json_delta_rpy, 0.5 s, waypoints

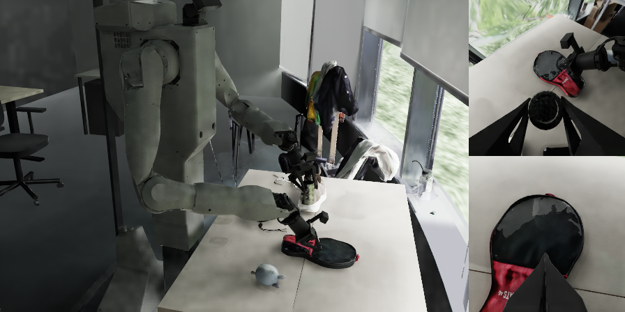R 603 -105 35, 62 16 -77, 25 -97 0, 0. L 524 66 189, 54 -50 -67, -67 -74 1, 50. Base. Camera 824 -1559 910, -33 88 -34, 94 35 0

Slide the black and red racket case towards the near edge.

{"right": {"position": {"x": -34.1, "y": -5.6, "z": -0.1}, "rotation": {"roll": 0.8, "pitch": -1.2, "yaw": -1.2}}, "left": {"position": {"x": 1.0, "y": 2.3, "z": 1.1}, "rotation": {"roll": 0.4, "pitch": -0.1, "yaw": -0.4}, "grip": 0.40}}
